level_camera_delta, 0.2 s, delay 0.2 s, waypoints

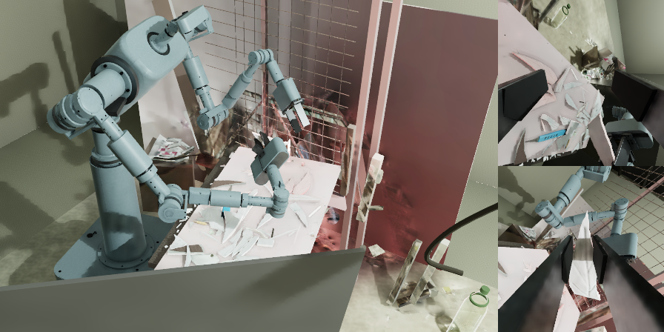R 43 1002 1643, -20 -9 98, 59 -81 5, 25. L 201 1023 1770, 43 70 -57, 22 -69 -69, 88. Camera 1290, 0 56 83, 100 0 0

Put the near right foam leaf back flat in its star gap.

R447618558431468464495 L500500500500500500499
